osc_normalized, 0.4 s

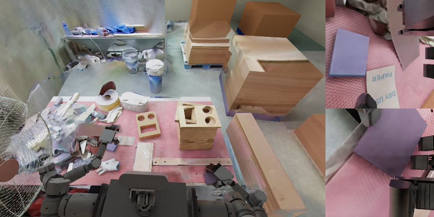R 285 -438 27, -2 19 -98, -99 -15 -1, 65, tips -58 -53 144, -81 -137 145, -47 -137 137, -6 -90 64. L 549 363 108, 12 -11 -99, 93 35 8, 95, tips -60 62 142, -80 168 130, -59 194 128, -11 105 32. Camera -100 -66 1216, 67 3 -74, 5 -100 1

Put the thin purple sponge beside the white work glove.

[-0.003, 0.007, 0.142, -0.003, 0.002, 0.002, 0.04, 0.000, 0.000, 0.000, 0.000, 0.000, 0.000, 0.000, 0.000, 0.000, 0.000, 0.000, 0.000, 0.000, 0.000, 0.000, 0.000, 0.000, 0.000, -0.54, 0.000, 0.000, 0.000, 0.000, 0.000, 0.000, 0.000, 0.000, 0.000, 0.000, 0.000, 0.000]
